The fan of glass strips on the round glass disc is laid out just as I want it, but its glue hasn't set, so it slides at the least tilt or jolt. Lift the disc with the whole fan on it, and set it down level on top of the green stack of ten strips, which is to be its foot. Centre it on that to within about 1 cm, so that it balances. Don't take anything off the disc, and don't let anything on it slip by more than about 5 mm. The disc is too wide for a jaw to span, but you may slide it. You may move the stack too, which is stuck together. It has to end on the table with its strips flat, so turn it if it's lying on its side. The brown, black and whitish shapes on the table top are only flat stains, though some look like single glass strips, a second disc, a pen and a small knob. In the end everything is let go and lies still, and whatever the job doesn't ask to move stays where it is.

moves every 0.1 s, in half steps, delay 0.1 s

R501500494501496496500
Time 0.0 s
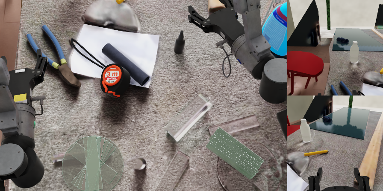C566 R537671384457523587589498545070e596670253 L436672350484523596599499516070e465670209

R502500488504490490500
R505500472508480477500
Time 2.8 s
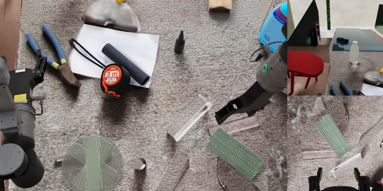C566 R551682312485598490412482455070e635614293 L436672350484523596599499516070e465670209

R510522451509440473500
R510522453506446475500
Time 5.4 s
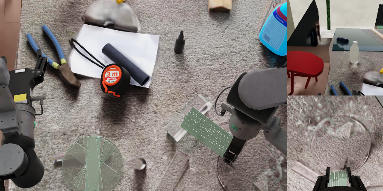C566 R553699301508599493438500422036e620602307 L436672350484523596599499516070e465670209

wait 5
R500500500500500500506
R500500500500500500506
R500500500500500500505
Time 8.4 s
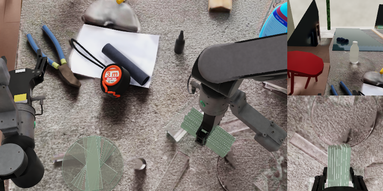C566 R539699313508599493438500421047e604599314 L436672350484523596599499516070e465670209

R498500500500500500489
R500500500500500500489
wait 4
R496490499497502504490
R494480499493504507490
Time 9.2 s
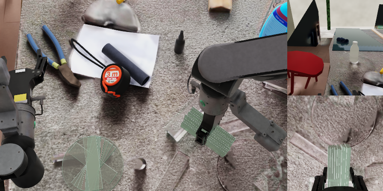C566 R539699313508599493438499422047e605599314 L436672350484523596599499516070e465670209

R490476500486510514490
R485480504481516519490
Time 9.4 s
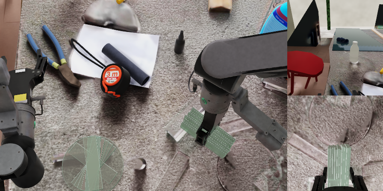C566 R538696312501599485435489425047e608599313 L436672350484523596599499516070e465670209

R485486504478520523490
R488490502476520524490
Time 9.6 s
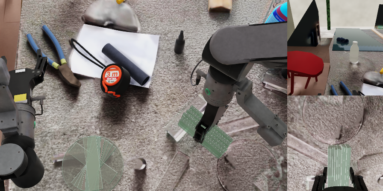C566 R536695313494598479432481429047e611601311 L436672350484523596599499516070e465670209

R489494502476520524490e537514482
R489498502478520525490e535514482
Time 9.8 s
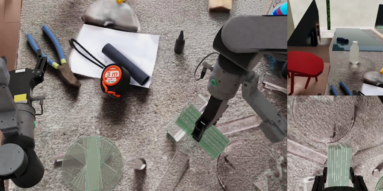C566 R535694313481593470430465438047e616603309 L436672350484523596599499516070e465670209

R492498501480520525490
R492498499479520527490
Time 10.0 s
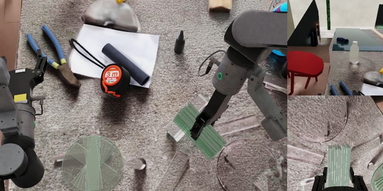C566 R534694313473590466430458443047e619604308 L436672350484523596599499516070e465670209

R490500496479520529490
R491502494479520527490
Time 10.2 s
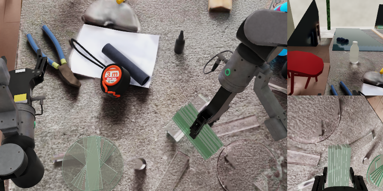C566 R532694312459583462432444453047e623608304 L436672350484523596599499516070e465670209

R493504493479520529490e528518476
R493504495481520529490e528516476
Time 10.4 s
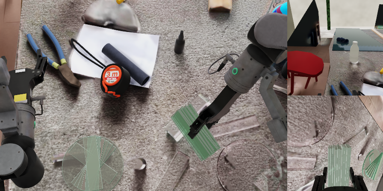C566 R531694312447575459436434462047e626610302 L436672350484523596599499516070e465670209

R497506495483520528490
R493504495483520530490
